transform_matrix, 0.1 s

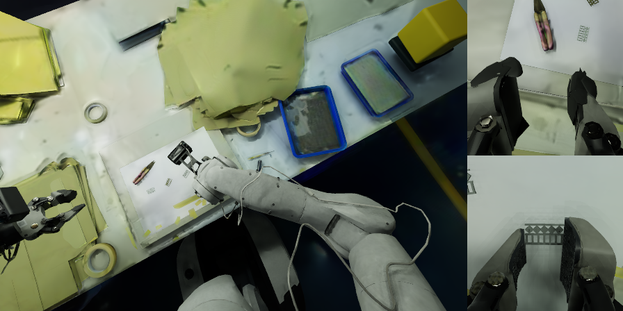R 391 -93 44, 33 17 -93, 47 -88 0, 25. L 411 248 194, 25 -77 -58, -95 -31 0, 31. Camera 275 -160 713, 17 -7 -98, -38 -93 0
right matrix: 0.818 0.474 0.326 0.391 0.442 -0.880 0.173 -0.093 0.368 0.003 -0.930 0.044; gripper: 0.025
left matrix: 0.179 -0.952 0.250 0.411 -0.555 -0.307 -0.773 0.248 0.812 0.000 -0.583 0.194; gripper: 0.031

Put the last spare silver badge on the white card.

right matrix: 0.817 0.474 0.329 0.393 0.442 -0.880 0.171 -0.094 0.371 0.006 -0.929 0.046; gripper: 0.015
left matrix: 0.179 -0.951 0.250 0.411 -0.556 -0.308 -0.772 0.248 0.812 0.000 -0.584 0.195
